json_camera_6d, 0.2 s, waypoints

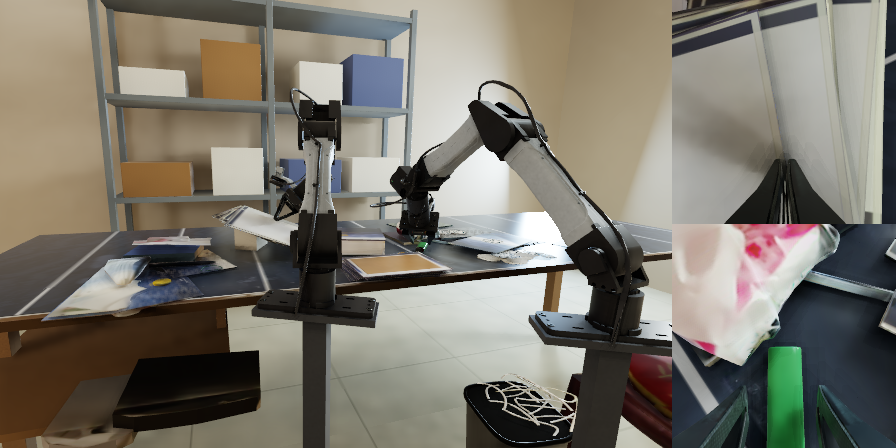R 247 45 1093, 22 65 73, 94 7 -34, 45. L -168 -22 1098, -74 66 14, 11 -9 99, 5. Camera 275, 1 -98 -19
{"right": {"position": [0.247, 0.045, 1.093], "rotation": [0.272, -0.759, 0.591, 0.936, 0.067, -0.344], "gripper": 0.045}, "left": {"position": [-0.168, -0.022, 1.098], "rotation": [-0.664, -0.747, 0.003, 0.106, -0.090, 0.990], "gripper": 0.005}}

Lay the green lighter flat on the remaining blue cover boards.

{"right": {"position": [0.247, 0.059, 1.094], "rotation": [0.265, -0.753, 0.602, 0.939, 0.059, -0.339], "gripper": 0.046}, "left": {"position": [-0.169, -0.022, 1.110], "rotation": [-0.648, -0.761, 0.012, 0.130, -0.096, 0.987], "gripper": 0.005}}
